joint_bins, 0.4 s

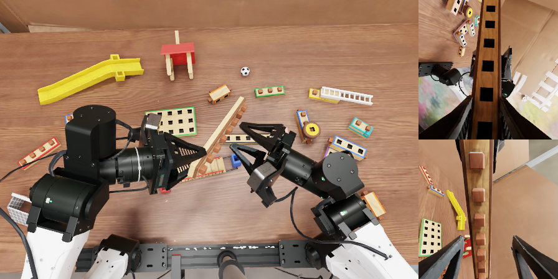R joints 28 44 29 15 -31 -60, 227 -32 321, 52 85 4, 39 -28 88, 53. L joints -16 55 68 -53 56 -78, 176 54 359, 18 -92 -36, 43 -26 87, 31. Camera 27 32 872, 34 0 -94, -2 -100 -1

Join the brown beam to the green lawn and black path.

125 125 127 125 125 128 152 135 141 129 129 124 168 0
